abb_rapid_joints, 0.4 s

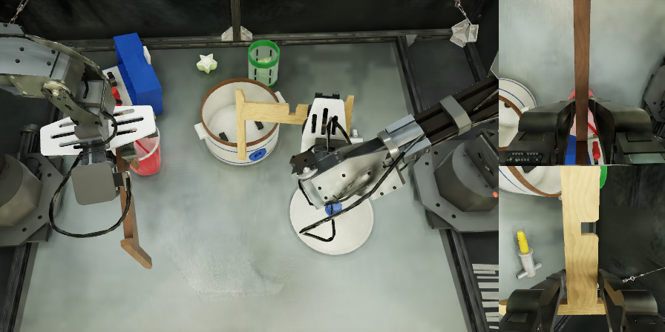R joints 19 11 13 -46 105 -146, 58 -151 201, 81 -24 -53, 55 -2 84, 34. L joints -8 -12 15 2 88 73, -23 181 223, 0 0 -100, -21 98 0, 12. Camera -317 -14 778, 44 -1 -90, -3 -100 0
T_ROB_R: MoveAbsJ [18.7,10.5,13.1,-45.9,104.5,-146.5], vmax, fine, tool0;
T_ROB_R: g_MoveTo 33.7;
T_ROB_L: MoveAbsJ [-8.4,-12.1,14.8,1.6,88.5,72.6], vmax, fine, tool0;
T_ROB_L: g_MoveTo 12.0;

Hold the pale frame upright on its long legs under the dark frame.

T_ROB_R: MoveAbsJ [26.1,21.0,10.1,-55.7,105.5,-141.5], vmax, fine, tool0;
T_ROB_R: g_MoveTo 0.0;
T_ROB_L: g_MoveTo 0.0;
